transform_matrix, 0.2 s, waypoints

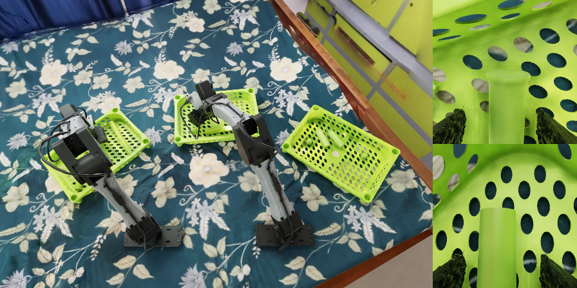R 500 95 23, 31 45 -84, 74 -67 -9, 57. L 376 504 27, 25 12 -96, 42 -91 0, 57. Camera -154 -15 966, 48 2 -88, 0 -100 -2
right matrix: 0.602 0.737 0.307 0.500 0.590 -0.669 0.451 0.095 0.538 -0.090 -0.838 0.023; gripper: 0.057
left matrix: 0.869 0.424 0.254 0.376 0.406 -0.906 0.122 0.504 0.281 -0.003 -0.960 0.027; gripper: 0.057

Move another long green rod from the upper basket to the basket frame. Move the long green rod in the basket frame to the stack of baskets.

right matrix: 0.583 0.755 0.302 0.500 0.605 -0.651 0.459 0.100 0.543 -0.085 -0.836 0.024; gripper: 0.058
left matrix: 0.870 0.425 0.248 0.377 0.407 -0.905 0.125 0.501 0.277 -0.008 -0.961 0.019
